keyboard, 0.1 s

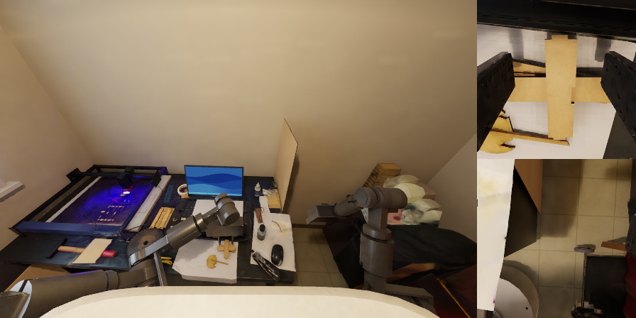R 367 647 410, 0 94 35, 100 0 -1, 94. L -65 787 392, 0 100 0, 100 0 4, 54. Base. Camera 828, 0 58 81, 100 0 0

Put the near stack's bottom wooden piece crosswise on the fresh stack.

L> a4 r18 w2 z33
